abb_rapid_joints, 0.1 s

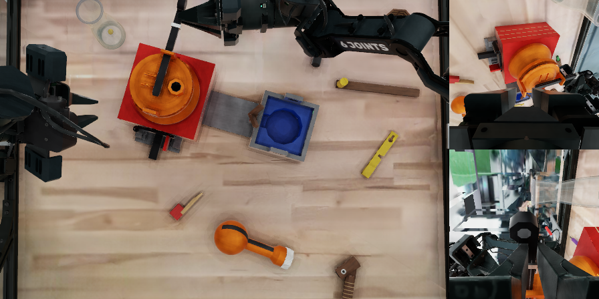R joints -34 132 72 59 -39 90, 244 73 155, -6 100 0, 0 0 -100, 7. L joints 21 56 52 -49 0 38, 85 217 205, 20 -60 -77, 91 -17 37, 21. Camera -4 4 865, 4 1 -100, -1 -100 -1
T_ROB_R: MoveAbsJ [-34.1,132.0,72.5,58.5,-38.8,90.0], vmax, fine, tool0;
T_ROB_R: g_MoveTo 7.1;
T_ROB_L: MoveAbsJ [21.0,55.9,52.2,-49.3,0.2,37.8], vmax, fine, tool0;
T_ROB_L: g_MoveTo 21.4;

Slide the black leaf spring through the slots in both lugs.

T_ROB_R: MoveAbsJ [-31.3,131.0,70.2,59.8,-35.8,90.2], vmax, fine, tool0;
T_ROB_R: g_MoveTo 3.5;
T_ROB_L: g_MoveTo 22.1;
